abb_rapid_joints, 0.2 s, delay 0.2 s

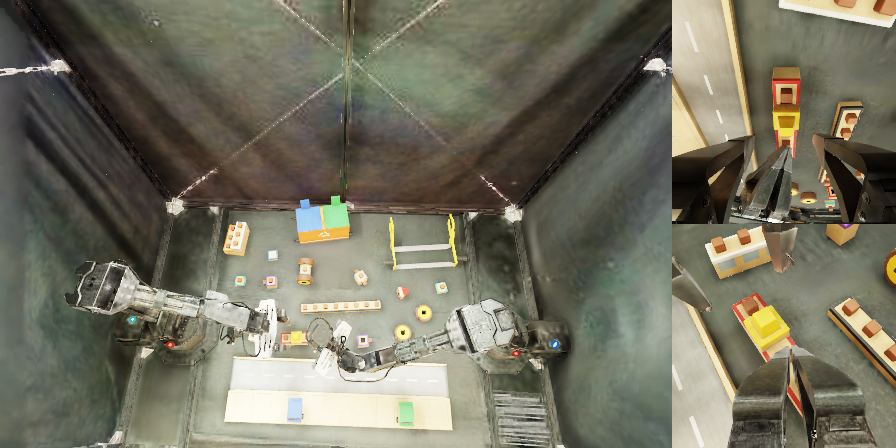R joints 14 26 14 -83 35 110, -18 88 67, 41 70 -58, 87 -49 1, 0. L joints -6 -16 47 4 37 169, -22 152 94, 1 -36 -93, 100 4 -1, 55. Camera -224 7 1240, 44 1 -90, 3 -100 0
T_ROB_R: MoveAbsJ [14.0,25.5,13.7,-82.9,34.6,110.2], vmax, fine, tool0;
T_ROB_R: g_MoveTo 0.0;
T_ROB_L: MoveAbsJ [-6.0,-15.9,47.1,3.7,37.2,169.0], vmax, fine, tool0;
T_ROB_L: g_MoveTo 54.6;

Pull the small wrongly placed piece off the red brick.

T_ROB_R: MoveAbsJ [14.3,24.8,13.5,-83.1,34.6,110.8], vmax, fine, tool0;
T_ROB_L: MoveAbsJ [-5.6,-13.9,47.5,3.8,35.0,169.3], vmax, fine, tool0;
